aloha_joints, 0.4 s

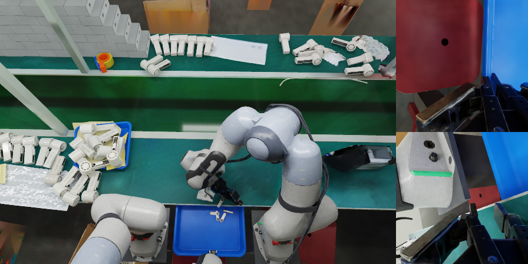R joints 19 34 33 -138 -17 102 104, 109 -132 26, -48 -74 -47, 23 41 -88, 28. L joints -8 -43 -130 -147 -27 144 -24, -115 -1 -41, 53 12 -84, 85 0 53, 7. Camera -134 43 1208, 46 2 -89, 3 -100 -1
[-0.141, -0.744, -2.276, -2.573, -0.470, 2.506, -0.414, 0.08, 0.337, 0.588, 0.576, -2.414, -0.303, 1.772, 1.815, 0.32]

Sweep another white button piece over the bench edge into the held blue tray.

[-0.141, -0.743, -2.276, -2.573, -0.470, 2.506, -0.414, 0.00, 0.400, 0.623, 0.605, -2.424, -0.245, 1.824, 1.903, 0.33]
